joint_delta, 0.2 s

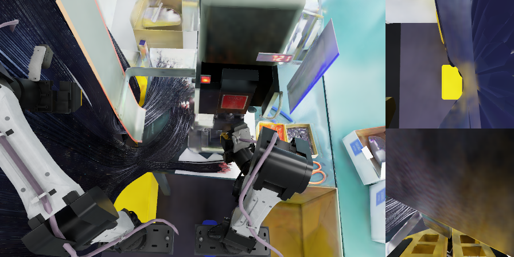R joints -20 111 6 82 -44 -15, 312 -122 112, 86 44 -28, 44 -89 -3, 2. L joints 40 89 109 -88 18 37, 273 295 385, 47 0 -88, -2 -100 0, 94. Camera -26 -29 898, 41 2 -91, 3 -100 0

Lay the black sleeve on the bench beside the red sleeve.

R465499498490427466498
